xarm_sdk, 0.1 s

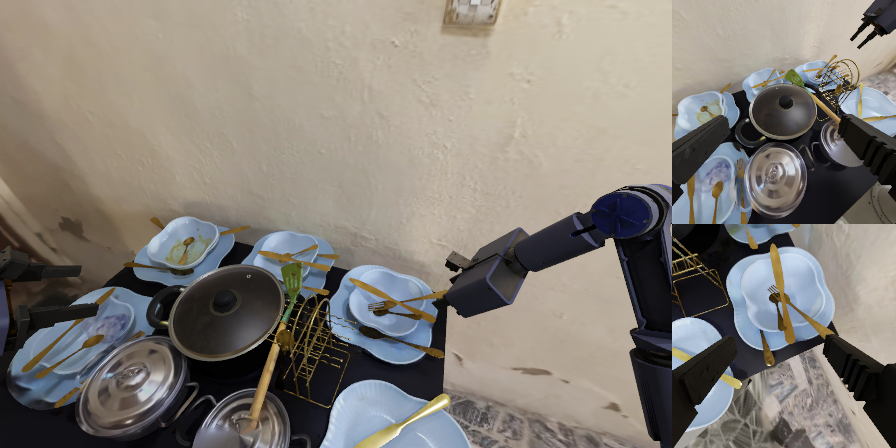R 700 -210 188, 32 35 -88, 74 -67 1, 65. L 597 336 321, 58 -58 -57, -70 -71 0, 82. Base. Camera 359 1 626, 78 0 -63, 0 -100 0
right.set_servo_cartesian([700.1, -210.0, 188.3, 179.4, -28.2, 48.4])
right.set_gripper_position(673)
left.set_servo_cartesian([596.6, 336.1, 321.1, 179.5, -55.0, -44.2])
left.set_gripper_position(850)
base.move(0.0, 0.0, 0.0)

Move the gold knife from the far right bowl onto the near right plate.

right.set_servo_cartesian([722.5, -189.8, 159.0, 179.5, -18.9, 52.4])
right.set_gripper_position(491)
left.set_servo_cartesian([596.7, 336.1, 321.1, 179.5, -55.0, -44.2])
base.move(-0.1, 0.0, 0.0)
